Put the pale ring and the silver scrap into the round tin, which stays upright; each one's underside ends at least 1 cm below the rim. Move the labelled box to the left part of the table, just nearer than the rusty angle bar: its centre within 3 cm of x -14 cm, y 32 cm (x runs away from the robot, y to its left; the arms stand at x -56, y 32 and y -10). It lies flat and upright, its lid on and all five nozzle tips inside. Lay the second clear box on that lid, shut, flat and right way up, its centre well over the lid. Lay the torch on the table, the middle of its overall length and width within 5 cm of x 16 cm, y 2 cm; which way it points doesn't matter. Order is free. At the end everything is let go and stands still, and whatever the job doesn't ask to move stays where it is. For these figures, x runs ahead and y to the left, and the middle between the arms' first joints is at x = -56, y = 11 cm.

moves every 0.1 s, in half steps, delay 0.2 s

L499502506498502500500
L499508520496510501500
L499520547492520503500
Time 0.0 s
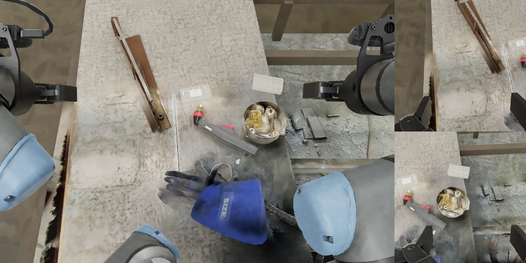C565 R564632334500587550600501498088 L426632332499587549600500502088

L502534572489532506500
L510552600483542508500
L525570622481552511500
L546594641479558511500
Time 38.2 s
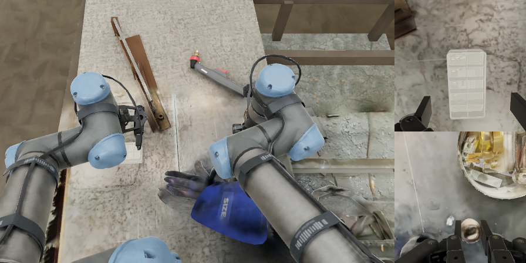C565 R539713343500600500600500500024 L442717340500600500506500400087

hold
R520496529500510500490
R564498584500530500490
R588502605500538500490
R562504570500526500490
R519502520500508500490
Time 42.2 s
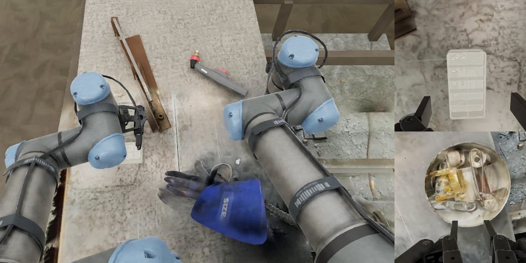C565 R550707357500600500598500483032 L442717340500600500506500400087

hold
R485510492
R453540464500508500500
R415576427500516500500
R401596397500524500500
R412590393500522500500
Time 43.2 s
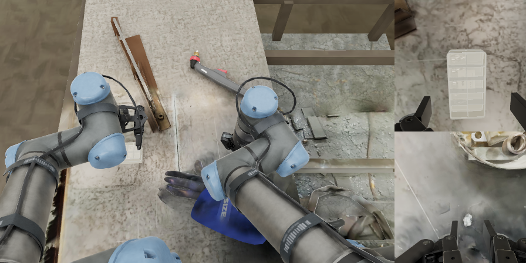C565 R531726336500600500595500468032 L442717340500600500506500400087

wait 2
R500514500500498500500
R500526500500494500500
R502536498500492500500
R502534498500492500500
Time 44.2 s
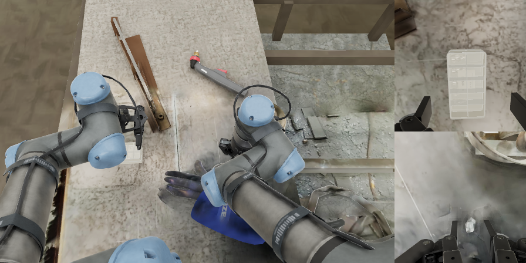C565 R531733336500600501596501474032 L442717340500600500506500400087

R502512498
R502506498498500498469
R502504498498500498469
R500500498498500498470
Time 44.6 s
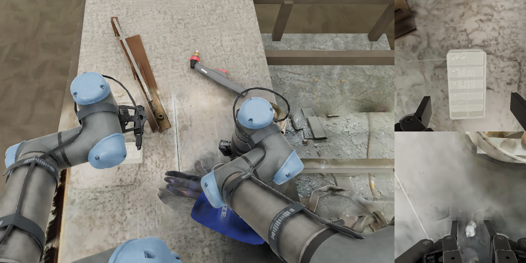C565 R531735336500600500596500474031 L442717340500600500506500400087

R500502500500500500484
R500502500500500500489
R500502500500500500489
R502502498500500500489
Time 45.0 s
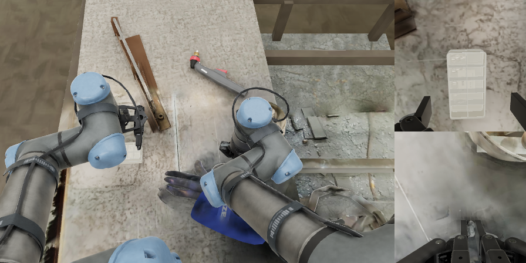C565 R531735336500600500596500474012 L442717340500600500506500400087

hold
hold
hold
hold
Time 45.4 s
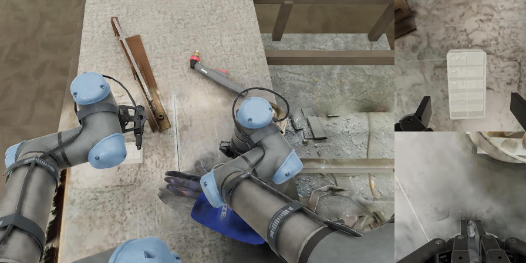C565 R531735336500600500596500474012 L442717340500600500506500400087

R502488498
R502476498
R500466500
R500472500
R500472500
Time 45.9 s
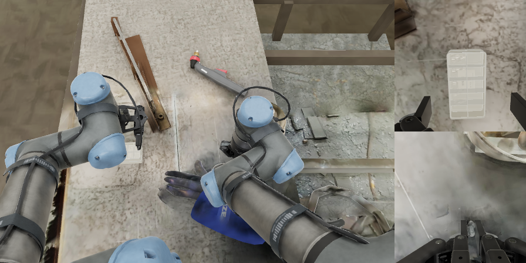C565 R531733336500600500596500474012 L442717340500600500506500400087

R500470500
R498464502
R498464502
R498464502
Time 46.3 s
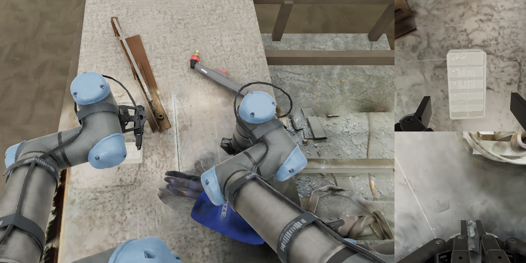C565 R531727336500600500596500474012 L442717340500600500506500400087

R500464500
R500464500
R500466500
R498476502
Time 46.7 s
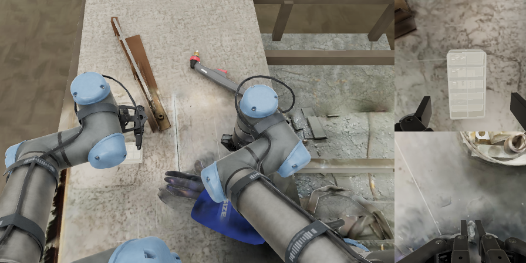C565 R531721336500600500596500474012 L442717340500600500506500400087

R498488500
hold
hold
hold
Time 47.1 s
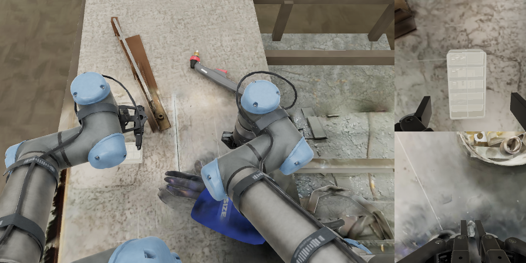C565 R531718336500600500596500474012 L442717340500600500506500400087

hold
R520494529500510500490
R570488591500530500490
R625488644500548500490
R630494631500546500490
R578500568500526500490
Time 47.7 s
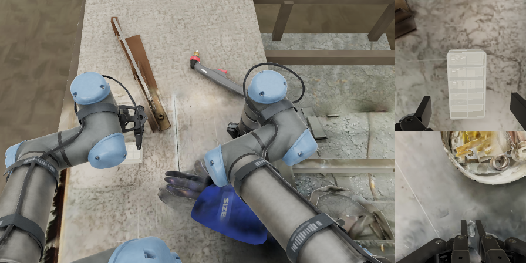C565 R538716345500600500593500464012 L442717340500600500506500400087

R525502519500508500490
hold
hold
hold
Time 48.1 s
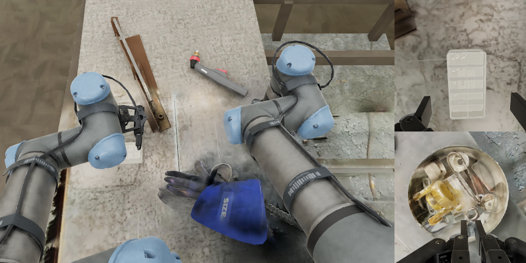C565 R551716358500600500586500449012 L442717340500600500506500400087

R500514500
R500526500
R500534500
R500534500
R500530498
R502526498
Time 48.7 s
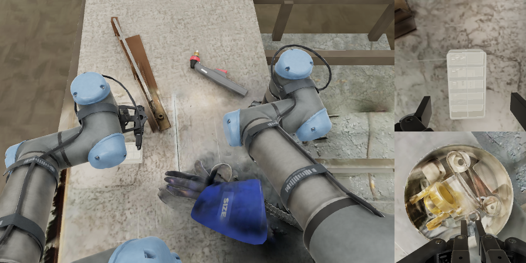C565 R551720358500600500586500449012 L442717340500600500506500400087

R500522498
R500516500
R500512500
R500504500498500500514
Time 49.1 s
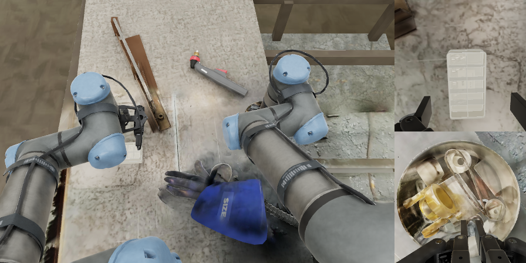C565 R551724358500600500586500449012 L442717340500600500506500400087

R500502500498500500509
R502488498500500500509
R502476500
R500466500
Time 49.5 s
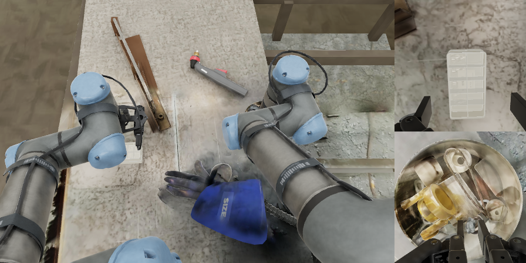C565 R551725358500600500586500449020 L442717340500600500506500400087

R500466502
R500464502
R500470502
R500470500500500500540
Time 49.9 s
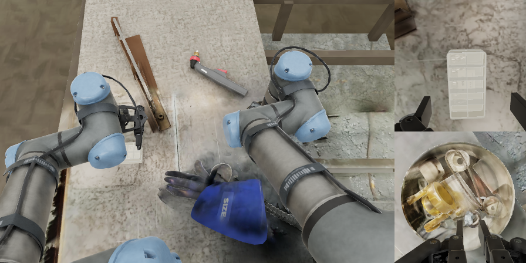C565 R551720358500600500586500449021 L442717340500600500506500400087

R500470500500500500540
R500464500500500500540
R500464502500500500540
R500464502500500500540
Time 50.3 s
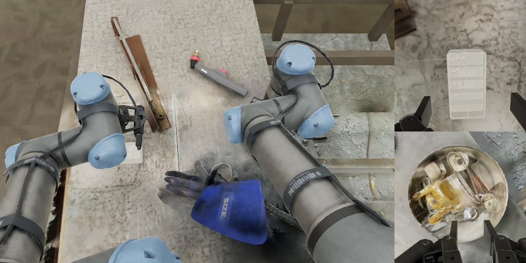C565 R551715358500600500586500449039 L442717340500600500506500400087

R500464502500500500532
R500474500500500500520
R500486500500500500508
hold
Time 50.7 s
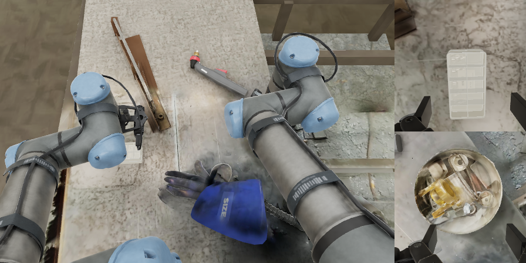C565 R551708358500600499586500449088 L442717340500600500506500400087

hold
hold
hold
hold
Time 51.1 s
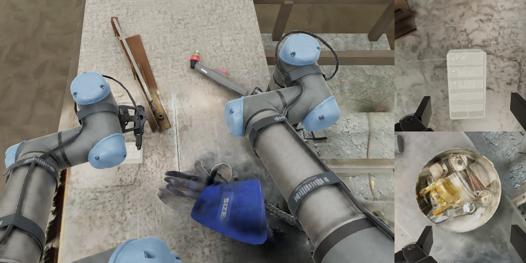C565 R551708358500600499586500449088 L442717340500600500506500400087

hold
hold
hold
hold
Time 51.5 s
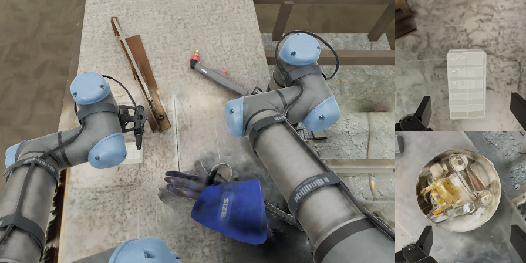C565 R551708358500600500586500449088 L442717340500600500506500400087

hold
hold
hold
hold
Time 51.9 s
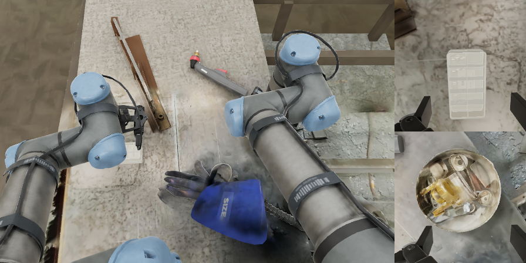C565 R551708358500600500586500449088 L442717340500600500506500400087

done
